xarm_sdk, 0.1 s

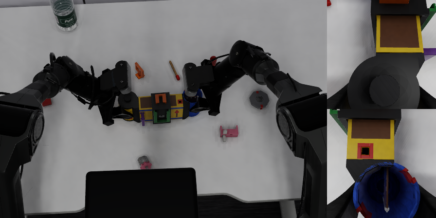R 375 -87 48, -2 50 -87, 100 5 1, 49. L 370 80 40, 1 -61 -79, -100 -2 0, 49. Camera -193 17 1144, 45 -2 -89, -5 -100 0
right.set_servo_cartesian([375.1, -87.4, 47.7, 179.6, -29.9, 93.1])
right.set_gripper_position(413)
left.set_servo_cartesian([369.6, 80.1, 40.4, -179.9, -37.8, -89.0])
left.set_gripper_position(416)

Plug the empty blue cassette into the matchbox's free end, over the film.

right.set_servo_cartesian([373.8, -87.0, 47.3, 179.6, -30.5, 93.1])
right.set_gripper_position(541)
left.set_servo_cartesian([369.6, 80.1, 40.4, -179.8, -37.8, -89.0])
left.set_gripper_position(313)
